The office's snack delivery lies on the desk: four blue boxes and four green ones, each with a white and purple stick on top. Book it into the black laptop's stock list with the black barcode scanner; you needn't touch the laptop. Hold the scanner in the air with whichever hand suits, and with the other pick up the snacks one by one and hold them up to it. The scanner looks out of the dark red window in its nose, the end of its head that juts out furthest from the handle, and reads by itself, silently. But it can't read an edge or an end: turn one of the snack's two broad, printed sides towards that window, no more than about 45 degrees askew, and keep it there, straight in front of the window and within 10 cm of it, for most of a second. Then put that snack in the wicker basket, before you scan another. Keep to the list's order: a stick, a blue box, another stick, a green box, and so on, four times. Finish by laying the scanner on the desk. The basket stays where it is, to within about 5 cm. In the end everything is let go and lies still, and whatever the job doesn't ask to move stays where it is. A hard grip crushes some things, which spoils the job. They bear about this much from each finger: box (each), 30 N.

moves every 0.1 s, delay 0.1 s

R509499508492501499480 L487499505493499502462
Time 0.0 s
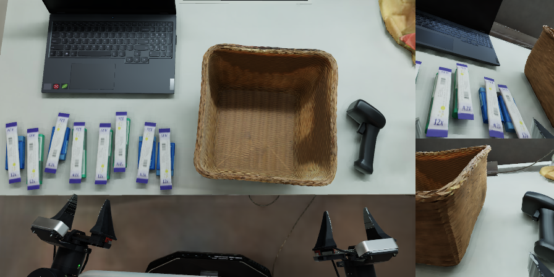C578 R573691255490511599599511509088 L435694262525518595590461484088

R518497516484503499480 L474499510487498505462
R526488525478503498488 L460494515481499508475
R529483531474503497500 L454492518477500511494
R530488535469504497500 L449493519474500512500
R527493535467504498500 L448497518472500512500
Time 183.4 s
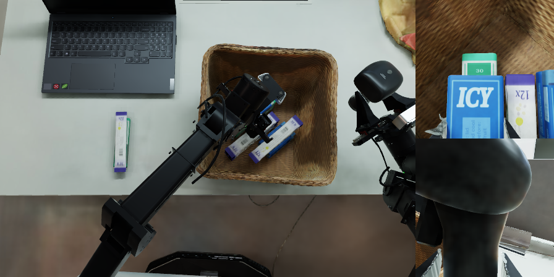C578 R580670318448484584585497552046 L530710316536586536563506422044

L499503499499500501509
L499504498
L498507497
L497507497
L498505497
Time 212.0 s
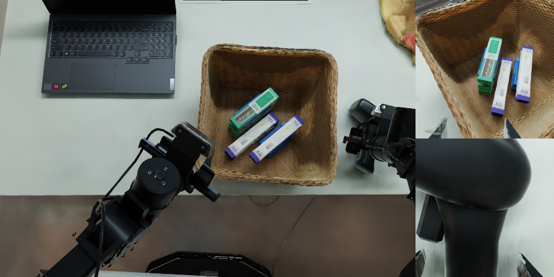C578 R604726296509596528597498476071 L498667286550559564579499439044

R497447489
R496438483
R495450480
R495463481
R497481488
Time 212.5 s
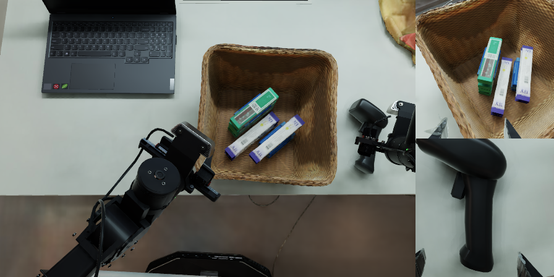C578 R602704290509595529597498476071 L498667286550559564579499439044

R499490495
R500496500
R500497501
R500497501
R500497501
R500497501
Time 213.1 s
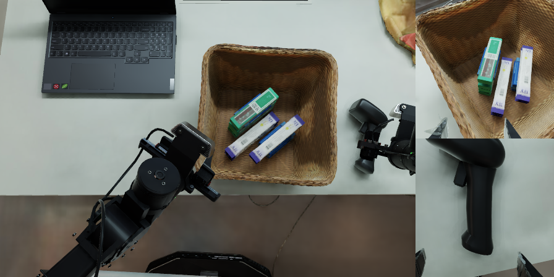C578 R602701288508596528597498476071 L498667286550559564579499439044

R500498501
hold
hold
hold
hold
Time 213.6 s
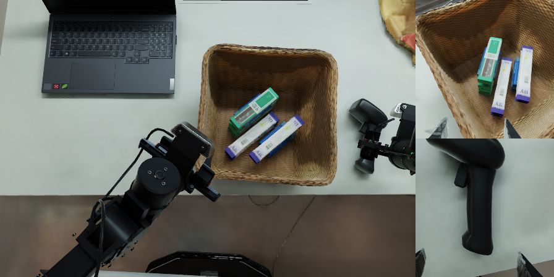C578 R602701288509595529597499476071 L498667286550559564579499439044

hold
hold
hold
hold
hold
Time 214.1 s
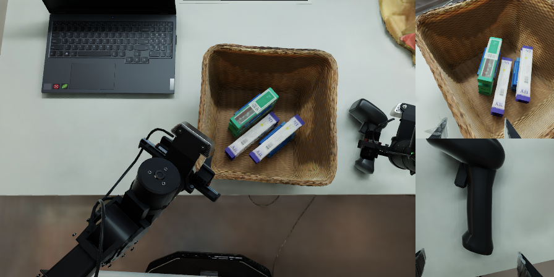C578 R602701288509595529597499476071 L498667286550559564579499439044

hold
hold
hold
hold
hold
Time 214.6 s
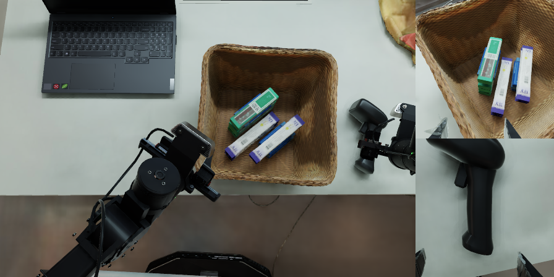C578 R602701288509595529597499476071 L498667286550559564579499439044

done
